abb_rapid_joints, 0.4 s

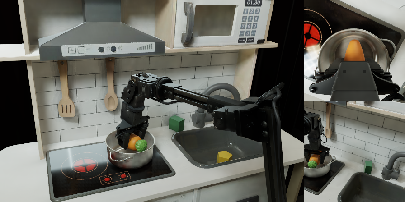R joints 15 18 -13 1 76 -5, 379 105 54, 14 7 -99, 34 -94 -2, 37. Camera -184 328 418, 83 -40 -39, -42 -90 4
MoveAbsJ [15.3,17.8,-12.6,0.8,76.4,-4.9], vmax, fine, tool0;
g_MoveTo 36.9;

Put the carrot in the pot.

MoveAbsJ [15.7,19.1,-10.4,0.3,73.5,-5.2], vmax, fine, tool0;
g_MoveTo 0.0;
